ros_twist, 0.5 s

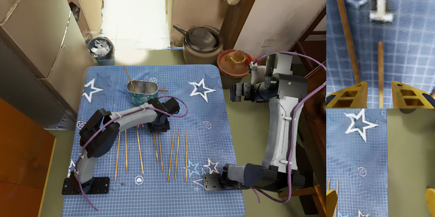R 274 -355 302, 46 0 -89, -2 -100 0, 93. L 250 -13 23, 6 0 -100, 8 -100 0, 23. Camera -110 -19 920, 47 -2 -88, -3 -100 1

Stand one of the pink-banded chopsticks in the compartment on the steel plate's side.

right_twist: {linear: {x: 0.000, y: 0.000, z: 0.000}, angular: {x: 0.00, y: 0.00, z: 0.00}}
right_gripper: {position: 0.093}
left_twist: {linear: {x: 0.001, y: -0.002, z: -0.003}, angular: {x: 0.00, y: 0.00, z: 0.00}}
left_gripper: {position: 0.024}
